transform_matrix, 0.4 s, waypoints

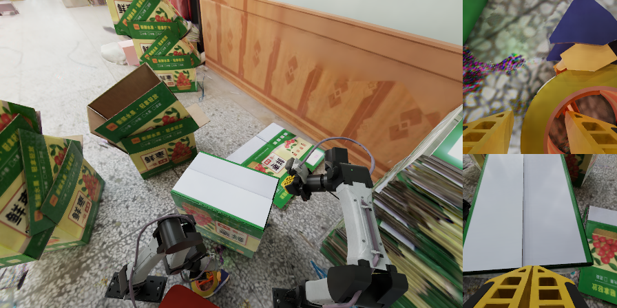R 314 -213 486, 28 73 -62, 93 -37 -2, 0. L 108 67 43, 4 -53 -84, -100 -9 1, 47. Camera -60 -41 1053, 66 4 -75, 8 -100 2
right matrix: 0.246 0.929 0.276 0.314 0.574 -0.370 0.731 -0.213 0.781 -0.021 -0.624 0.486; gripper: 0.000
left matrix: 0.087 -0.995 0.039 0.108 -0.840 -0.094 -0.535 0.067 0.536 0.014 -0.844 0.043; gripper: 0.047

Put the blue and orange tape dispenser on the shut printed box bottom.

right matrix: 0.246 0.929 0.276 0.314 0.574 -0.369 0.731 -0.213 0.781 -0.021 -0.624 0.486
left matrix: 0.093 -0.995 0.049 0.109 -0.846 -0.104 -0.523 0.069 0.525 0.007 -0.851 0.042; gripper: 0.048
